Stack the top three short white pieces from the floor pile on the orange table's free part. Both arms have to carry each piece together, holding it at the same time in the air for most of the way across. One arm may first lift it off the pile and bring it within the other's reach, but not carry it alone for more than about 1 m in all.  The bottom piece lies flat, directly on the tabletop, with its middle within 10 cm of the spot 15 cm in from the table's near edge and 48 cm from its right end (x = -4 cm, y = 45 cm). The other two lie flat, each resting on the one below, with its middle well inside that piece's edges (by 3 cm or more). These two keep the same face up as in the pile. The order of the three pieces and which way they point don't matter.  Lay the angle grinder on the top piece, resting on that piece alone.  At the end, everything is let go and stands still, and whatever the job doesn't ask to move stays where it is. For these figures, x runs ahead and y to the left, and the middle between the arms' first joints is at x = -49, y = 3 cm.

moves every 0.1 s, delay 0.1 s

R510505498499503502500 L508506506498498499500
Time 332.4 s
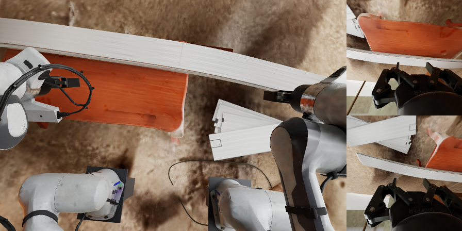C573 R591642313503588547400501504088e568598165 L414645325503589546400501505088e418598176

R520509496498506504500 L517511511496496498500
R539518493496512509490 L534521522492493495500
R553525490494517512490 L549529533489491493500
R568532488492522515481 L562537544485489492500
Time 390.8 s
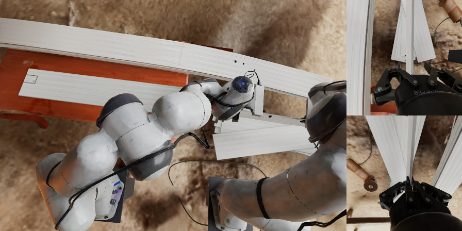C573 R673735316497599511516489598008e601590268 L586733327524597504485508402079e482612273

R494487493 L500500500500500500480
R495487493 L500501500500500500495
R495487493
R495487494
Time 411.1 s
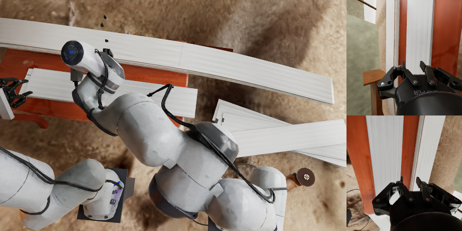C573 R438691365499592539509461592048e517601253 L334705350535564568492575434056e392584266

R603507506496496508505 L576496545488499502510
R604507505496496508505 L576496545488499501500
R601506504497496509505 L574497544488499501506
R597505503497496509500 L572498544488498501500
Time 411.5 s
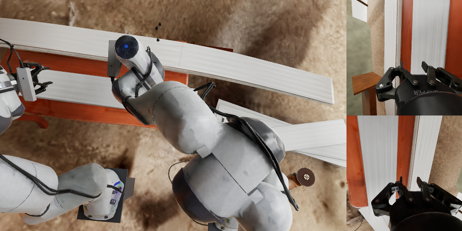C573 R470694370492592537509463593052e531589254 L358704365534573560491565425066e403580266

R594504501498495509500 L572499544487498501507
R592503501498495509500 L572500544487498501500
R591502499499495509500 L573500543487499501507
R591501498499495509500 L573499543488499501500
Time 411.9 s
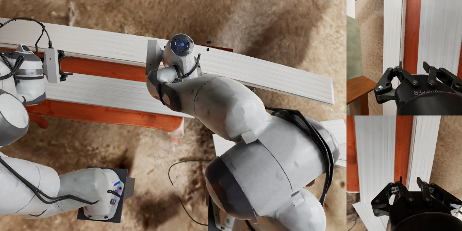C573 R501698372483592534509467594053e547582255 L382703377532581549491554416073e411579268

R591500494500495509500 L574500541488498501507
R590499492500496509500 L575503540487498501500
R589499488501496508505 L578506536486498501508
R587498484500495508505 L579510534486498501500
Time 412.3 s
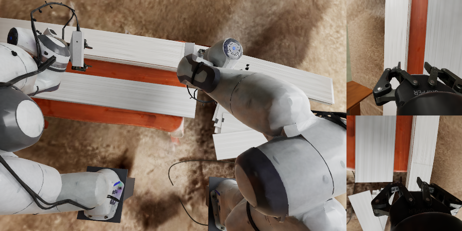C573 R532701370475591533508468594053e559578254 L407700386530588538491542410081e418579270

R585498480501494506505 L581513530485498500508
R586497477502494504500 L582516525485499500500
R585497473503494503500 L583516519487500500500
R584497469504494503500 L584516514490500500500
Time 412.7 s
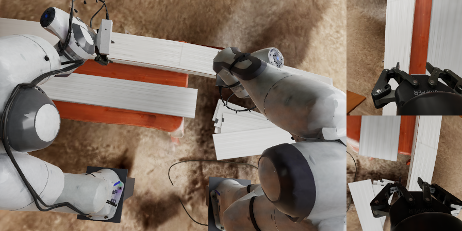C573 R562704362470590532505468595058e568576251 L434699391528592526492529405088e425581273

R582496464504494503500 L585516507492500500500
R581496461505494503500 L586516500493500500500
R579495457505494503500 L585516493494501500500
R578494455505494503500 L584515489494501500500
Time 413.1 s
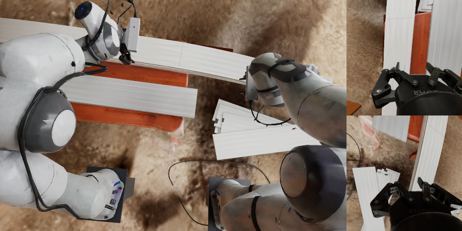C573 R589707349468589532500466594058e576575246 L461700389527594520491523403088e432582275

R577496453505494503500 L582515484495500500500
R578499451505494502500 L581516481495500500500
R579506451504493501500 L580517477496500501500
R579512451504493500500 L579518472496500501500
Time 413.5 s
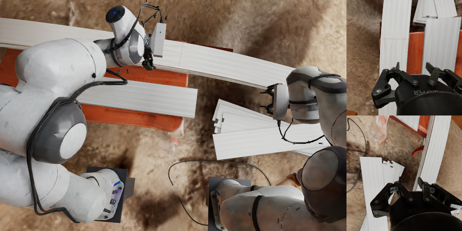C573 R612709332464587535497462592058e583574241 L486701381528595515490518402088e438582273

R580523452503493499500 L578518469496500501500
R582534453501493498500 L577518466496500501500
R582546458501495497500e525528569 L577518466496500501500
R583557462501496495500e535538578 L577518466496500501500
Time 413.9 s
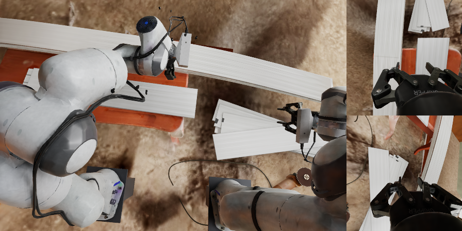C573 R632715314461584538493456589058e588576244 L510702368527596512489515402088e444583271

R578569465502498495500 L578519467496500501500
R572577467503500495500 L580521468495500501500
R565585470503502495500 L581526470495500501500
R560590473504502495500 L582531471495500501500
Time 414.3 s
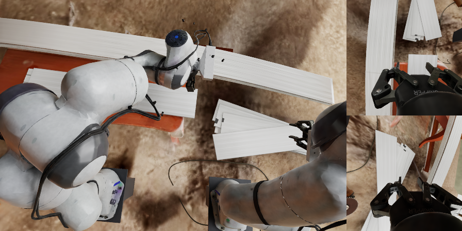C573 R653732300467584543491452587058e599586261 L533703354526596509489512401088e451584269

R553595478504502495500 L581538472495500501500
R548598481505502495500 L581543473495500501500
R544602483506502496500e569588519 L580550475496500501500
R540604485507502496500e567592508 L580555477497499501500
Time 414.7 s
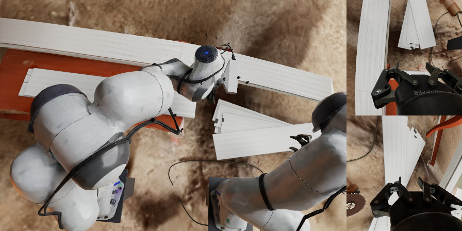C573 R666757290476585547491450586058e615605273 L555709341526596506488509401088e462590269

R536597488507502497500 L573557481
R534590490507502497500 L567558485
R528575495507502498500 L555553492
R524564500507502498500 L545548497
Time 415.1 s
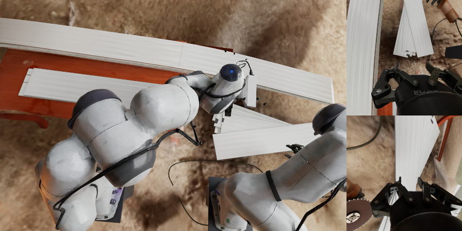C573 R675784282482584551491447584058e631627274 L575721330526597504488508401088e474600270

R519547504506501499500 L533540503
R515535506505500499500 L524533505
R510521509504500500500 L515525507
R507512510504500500500 L509520508
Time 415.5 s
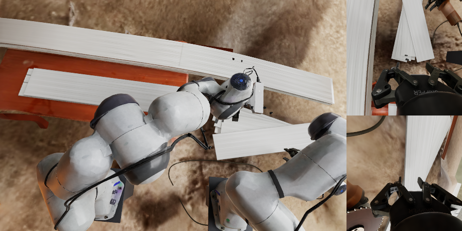C573 R679797279484583553491445583058e637640273 L584728328526596504488508401088e481608271

R504507511504500501500 L505517508
R503505510504500501500 L503516507
R502506509504500501500 L503517506
R501506508504500501500 L503518505
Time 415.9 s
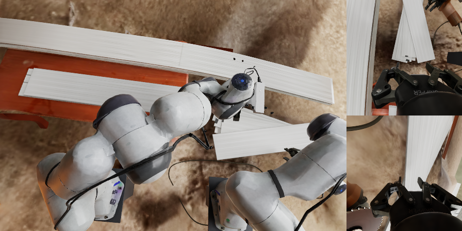C573 R680798280484583554491445583058e637642273 L585728328526596505488508401088e482609271

R501506508504501501500 L503518505
R501506508504501501500 L503518505
R500506508504500501500 L503518505
R500506508504500501500 L503517505
R500506507504500501500 L502513504
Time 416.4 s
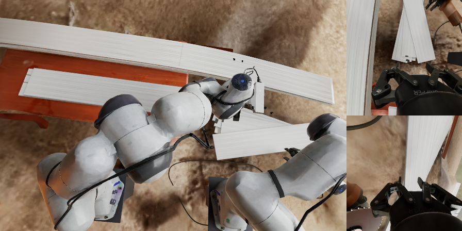C573 R681798280485583554491445583058e637642273 L586730329526596505488508401088e482611272

R500506507504500501500 L501507502
R500506507504500501500
R500506507504500501500
R500506507504500501500 L499498500
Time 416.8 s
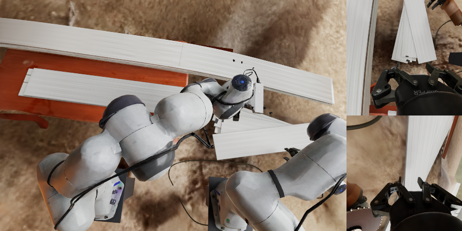C573 R681798280485583554490445583058e637642272 L586733330526597505489508401088e484613272

R500506507504500502500 L498499500
R501506506503501501500 L498499500
R502505504 L498499499
R501504503 L498499499
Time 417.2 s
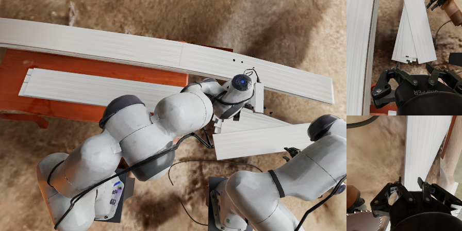C573 R680799281484582556491443582058e638643272 L587733330526597505489508401088e484613272

R501503503 L498499499
R501503503 L498500499
R501503503 L497500499
R501503503 L497500499
R501503503 L498500499
R501502503 L498500499
R500502502 L498500499
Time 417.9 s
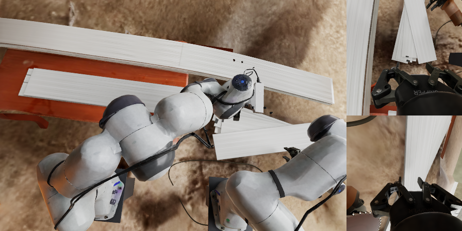C573 R680799282485581556491442581058e638643272 L587733330526597505489508401088e484613272

L498500499
L498500499
L498499500
hold
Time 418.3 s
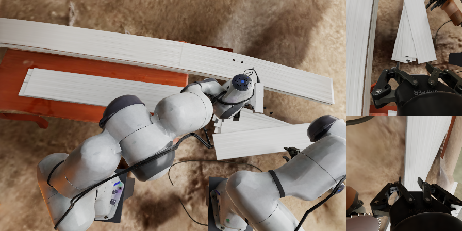C573 R680800282484581556491442581058e638644272 L587733330525597504489507401088e484613272

hold
R494513508501499502500
R487527517502498504500
R486534521501498504500
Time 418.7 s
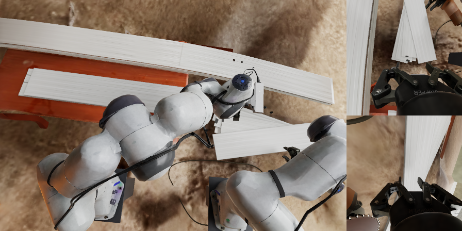C573 R680800283484581557491441581058e638645272 L586733330525597504489507401088e484613273

R487537520500498503500
R493528513
R498518508
R502509503
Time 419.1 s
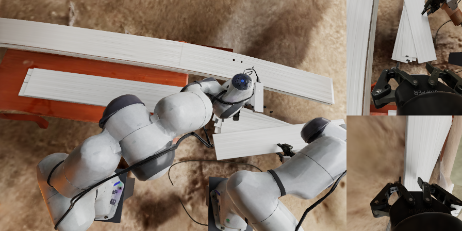C573 R675809289480579559491439579058e639652272 L586733330525597504489507401088e483613273

R503503501
R503500500
R502500499497502500500
R501500499497502501500
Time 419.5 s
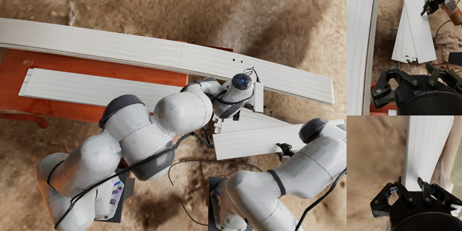C573 R676811290480578559491439579058e638654272 L586733330525597504489507401088e483613273

hold
hold
hold
hold
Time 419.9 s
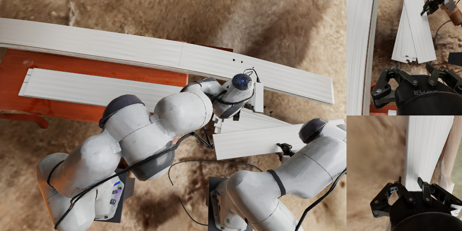C573 R676811290480579559492439579058e638654272 L586733330525597504489507401088e483613273

hold
hold
hold
hold
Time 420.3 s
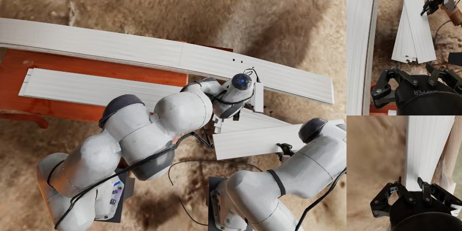C573 R676811290481579558493440580058e638654273 L586733330525597504489507401088e483613273

hold
R500498498
R500498498
R500498498
R500498498
R499498499
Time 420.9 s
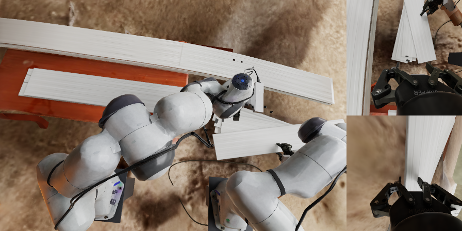C573 R676811290481580557492441580058e638654273 L586733330525597504489507401088e483613273

R499499499
R498499500
R498499500
R498499500501499500460
R498499500501499500460
R498499500501499500460
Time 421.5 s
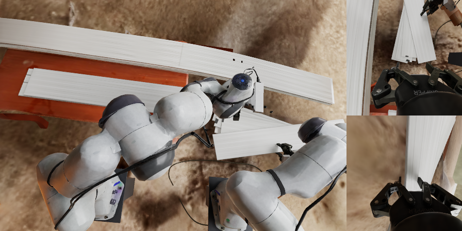C573 R677811290481580557492440580052e638654273 L586733330525597504489507401088e483613273

R498503497499499500460
R498505497499499500460
R498505497499499500460
R498505497
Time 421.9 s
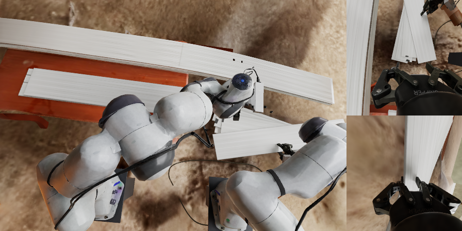C573 R677810290481579558493440580045e638653273 L586733330525597504489507401088e483613273

R498505497
R498505497
R498505497
R498504494 L499501500
R499503490
R499497489 L499501501
R499492489
R499480490 L499501502
R499469491 L499501502
R499454496499500500460 L499501502501501500500
R498442502499500500460 L500502502
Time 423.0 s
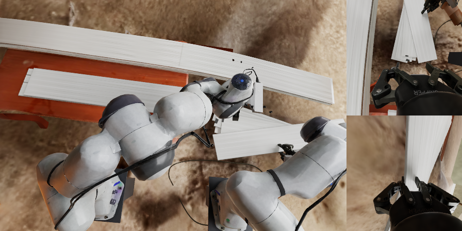C573 R677806289480579557491440580039e638650273 L586733330525597504489507401088e483613273

R497436513500501500464 L500502502
R495433523500501500468 L500502503
R500500500500500500473 L500500500
R500500500500500500478
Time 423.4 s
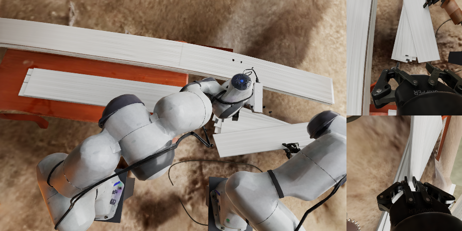C573 R678793291480580557490441580021e635639274 L585733330524597504488507401088e483613273

R500511495500500501481
R500511495500500500481
R497497502499501501481 L501501502501500500467
R493484508 L502502504501500500467
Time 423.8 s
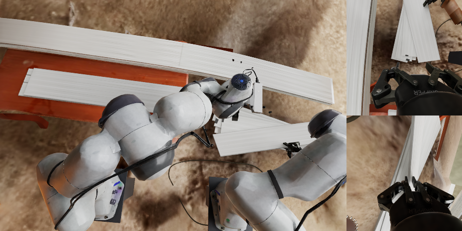C573 R678792292480580557490440580020e635637274 L585734330524597504488507401088e483613273

R492472521 L502503504501500500480
R490459533 L503503505501500500495
R487450541494504500490 L503503505501499500520
R485445544488506499482 L503503505501499500513
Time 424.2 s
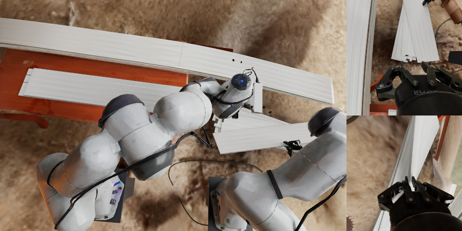C573 R677788295481581556491442581017e632633276 L585734330524597504488507401066e483613273

R483443542484508498484 L503503506502499500521
R481442539481509498486 L503504506502499500511
R480443531480509499488 L503504506502499499510
R482445524480510499491 L503504506
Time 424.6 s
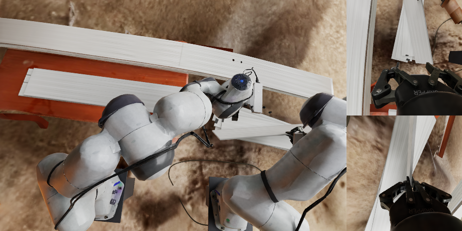C573 R675774308486590542495457590009e618620283 L585734330524597504488507401088e483613273

R486444524482511499491 L503504505
R491443526483511499491 L503504505
R493444527484511500491e458470499 L503504505
R495446528484511501491e461476499 L503504505
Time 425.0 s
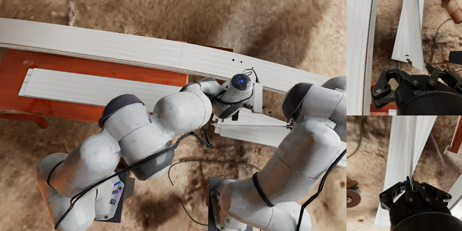C573 R671762315490597520503480598009e603612288 L585733330524597504488507401088e483613273

R496460520490508501491 L503504505
R498473512496506501491 L503504505
R500484505500503502491 L503504504
R501489500501502503491 L503504503
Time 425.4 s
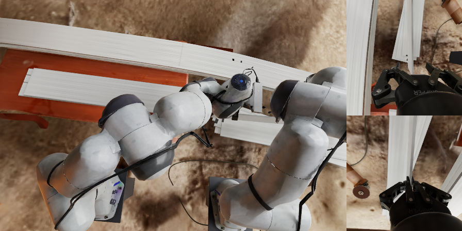C573 R670753321492599509509492599009e594608289 L585733331525597505488508401088e483613273

R502489499501502503491 L503504502
R501490500501502503491 L503504501
R500490501501502503491 L503503501
R500490502502502502491 L503501501
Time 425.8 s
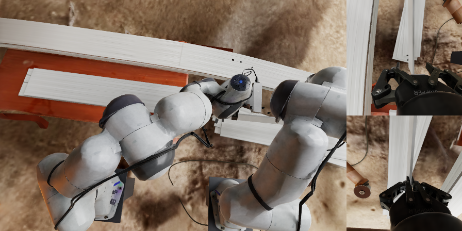C573 R670753321492599508510493599009e594608289 L585734331525597506488509401088e484614273

R500490502502502502491 L503500501
R500490502502501502491 L503499501
R500490502502501502491 L503499501
R500490502502501502491 L502500500
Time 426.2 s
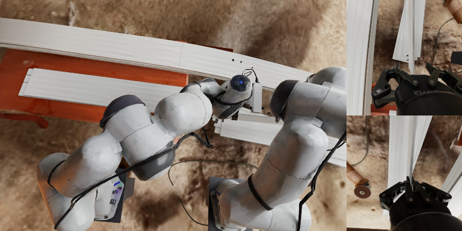C573 R670753321492599508510493599009e594608289 L586734331525597506488509401088e484614273

R500490502502501502491
R500490502502501502491
R499491502502501502491
R499491503502501502491
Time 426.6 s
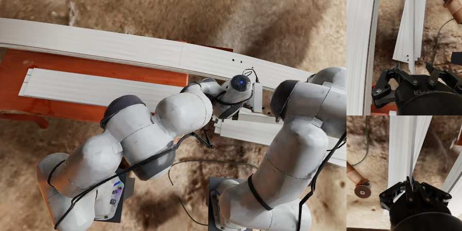C573 R670752320492599508510493599009e594608289 L586734331525597506489509401088e484614273

R498493504
R498495503
R498496503
R498496502
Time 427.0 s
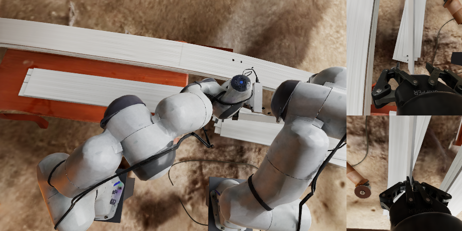C573 R670751321491599509511492599008e594607288 L586734331525597506489509401088e484614273

R498496502
R498496502
R498496502
R498496502
R497477504 L499500499499500501500
R495459506501501502491 L499500499498501501500
R494452505
R492453503
R490465501
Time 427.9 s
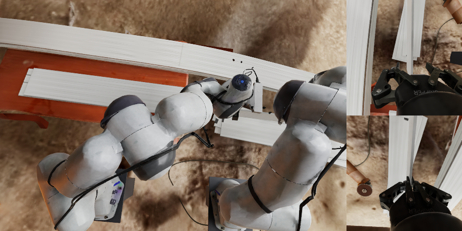C573 R671742322489599510511492599008e593602285 L586734331524597505488508401088e484614273

R490477498
R492489498 L499500501499500500492
R495496498 L499500501499500500492
R497499500 L500499501500500500470
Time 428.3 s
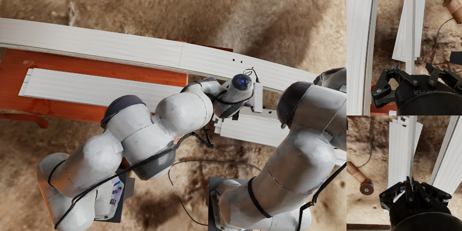C573 R669734322488599511512490599008e590596280 L586735331524597505488508401084e484615273

L500499500500500500477
L500500500500500500479
L500500499500500500494
hold
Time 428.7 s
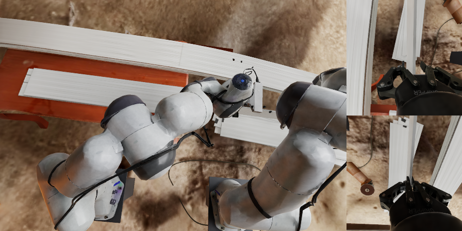C573 R668734322488599511512491599008e590596280 L586735331524597505488508401058e484615273

hold
hold
hold
R502501499
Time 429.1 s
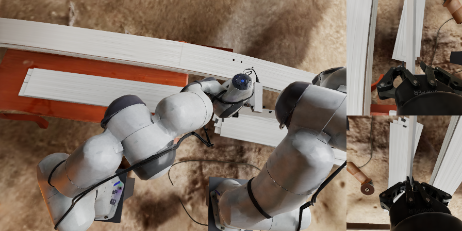C573 R668733322489599510512491599008e589596280 L586735331524597505488508401058e484615273

R502502499
R502502499
R502502500 L500499500500500500460
R502501500 L500499500500500500460
R502501500 L500499500500500500460
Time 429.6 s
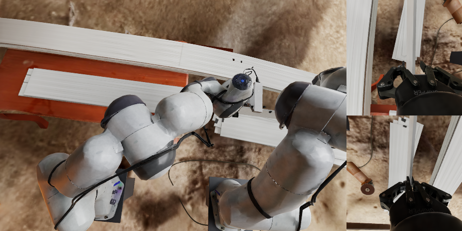C573 R668733322489599510512491599008e589596280 L586735331524597505488508401048e484615273

R502501500 L500499500500500500460
R502501500 L500499500500500500475
R502501500 L500500499500500500486
R502501501 L500500499500500500492
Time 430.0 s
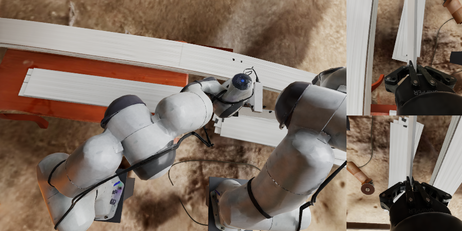C573 R668733322489599510511491599009e589596280 L586734331524597505489508401009e484615273

R502501501 L500500499500500500492
R502501501 L500500499500500500492
R502501501
R502501501
R501501501
R501501501
R501501501
R501501501
R501501501
R501501501
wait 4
R497489501 L496489500
R494476501500500499491 L493478500500500499492
R487454501 L487457500
R480434500501500499491 L480437500
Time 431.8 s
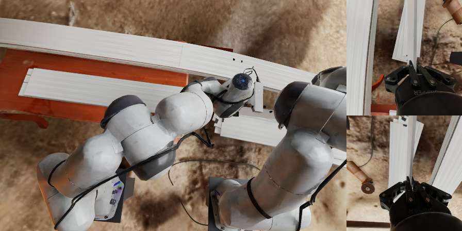C573 R669732322491599509511492599009e587594279 L586733331524597505489508401009e483613272

R468416500 L469418500
R458406499503500503491 L458408501499501500492
R446406503503500505491 L447407505
R438410508504500506491 L439412510
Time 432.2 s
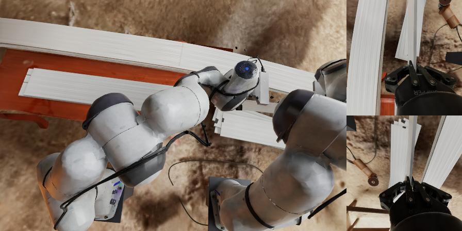C573 R666709325497600506511494599009e581584266 L583712334526596506490509401009e477603269

R429422517505500507491e541469375 L430423519500502500492
R424431524506500507491 L425432525
R420441532507499507491 L421444532501501499492
R420447537506499506491 L420453536
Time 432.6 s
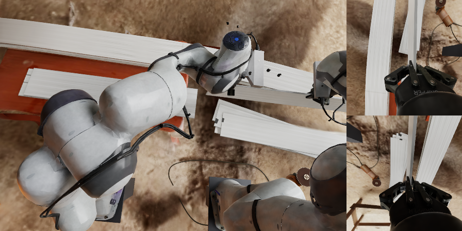C573 R649687332497600508513492599009e586574239 L566688342525597506489509401009e463589266

R420458542504498504491 L420466540502501499492
R421468545502498502491 L421476543
R423476549 L422484546502501499492
R424481552500498501491 L423489549
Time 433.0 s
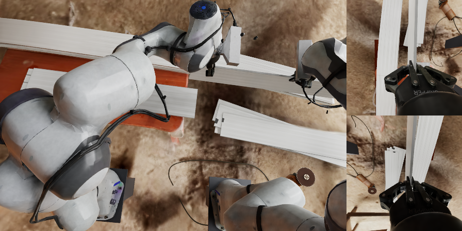C573 R625676347493599515513486598009e588574231 L543677357526596508489511401009e452583265

R425484555500499501491 L424492551502501499492
R427486558500499500491 L425493551
R426487558501499499491 L424493550503501499492
R426487558 L423492550
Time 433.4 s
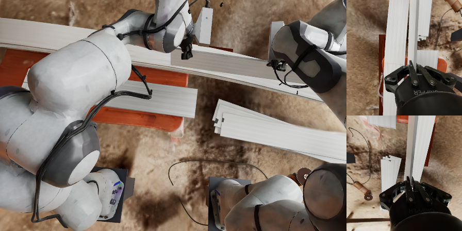C573 R602672362492598516512485598009e581574239 L520675374527596509489513401009e445582268

R423487554501500499491 L421491547503501500492
R422488551 L420491545503502500492
R420489545501501499491 L418493541502502500492
R418490541e467514530 L417495537502502500492
